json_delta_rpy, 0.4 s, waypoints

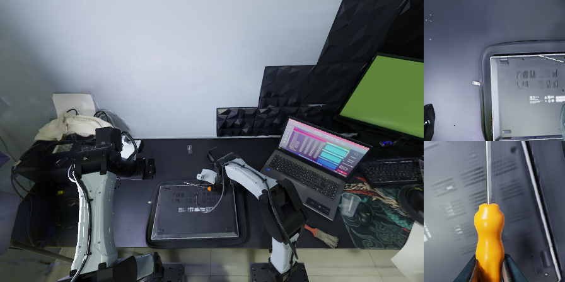R 308 -8 81, 5 19 -98, 96 -29 -1, 19. L 278 270 299, 46 -3 -89, -1 -100 2, 98. Camera -72 -9 852, 66 3 -75, 1 -100 -3

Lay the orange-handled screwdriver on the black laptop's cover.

{"right": {"position": {"x": -49.6, "y": 89.0, "z": 1.7}, "rotation": {"roll": 2.4, "pitch": -1.1, "yaw": 29.9}, "grip": 0.00}}
